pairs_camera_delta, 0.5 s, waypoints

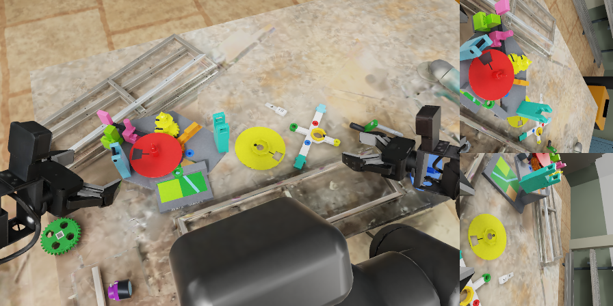R 279 -13 769, -73 -25 64, 65 -55 53, 77. L -238 27 626, 43 -30 85, 85 45 -27, 107. Camera 877, 0 -52 -86

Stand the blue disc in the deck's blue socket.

R: position x=+89 y=+20 z=+33 rotation rx=-1.6 ry=+3.1 rz=+6.6 grip=-10 | L: position x=+1 y=+0 z=+0 rotation rx=+0.0 ry=+0.1 rz=+0.0
